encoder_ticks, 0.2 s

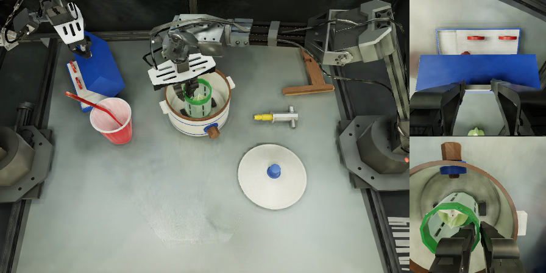R joints -17 35 -24 -1 79 55, 141 25 87, 0 0 -100, -35 94 0, 5. L joints 52 -3 22 3 74 -148, 262 280 129, -3 5 -100, 92 39 -1, 32. Camera -317 -14 778, 44 -1 -90, -3 -100 0
1860,2443,1779,2034,2947,2675,5,2642,2012,2304,2077,2887,359,32

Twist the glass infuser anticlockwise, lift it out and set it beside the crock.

1860,2443,1779,2034,2948,2675,0,2579,2137,2150,2134,3021,294,31
